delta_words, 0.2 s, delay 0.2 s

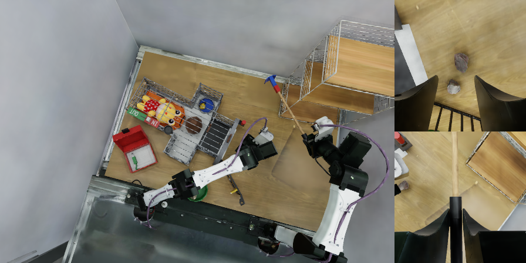R 432 843 135, -22 69 68, 90 -13 42, 18. L 239 1033 111, 26 88 39, 80 3 -60, 56. Camera 1117, 0 98 19, 100 0 0

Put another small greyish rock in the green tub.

R right 0 tipaway 0 close 18 L right 10 down 8 away 4 tipright 2 open 1
